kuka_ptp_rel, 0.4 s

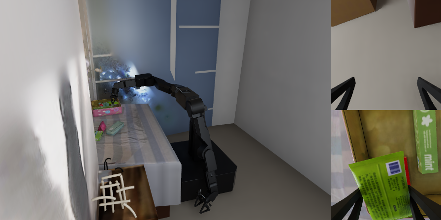R joints -105 50 115 -54 -116 -4 68, 702 -456 113, 30 14 -94, -8 -98 -17, 67. L joints -8 -19 7 1 -4 0 59, 156 455 -492, 79 20 -58, 0 -95 -32, 99. Torso joints 253. Base. Camera 719 1546 796, -25 -90 -37, -96 27 0

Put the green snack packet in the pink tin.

R: PTP_REL {A1 4.62, A2 1.09, A3 -4.46, A4 -0.44, A5 1.42, A6 -3.09, A7 -1.39}
R: GRIP(26.5)
